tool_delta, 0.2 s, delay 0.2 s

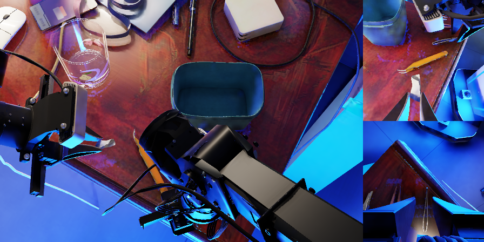R 49 675 118, 0 100 -1, -95 -1 -32, 23. L -103 638 210, 82 58 1, 2 -2 -100, 12. Camera 689, 4 93 36, 100 -4 0

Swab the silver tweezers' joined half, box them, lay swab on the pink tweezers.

R498498495501499501501 L500500500500500500496
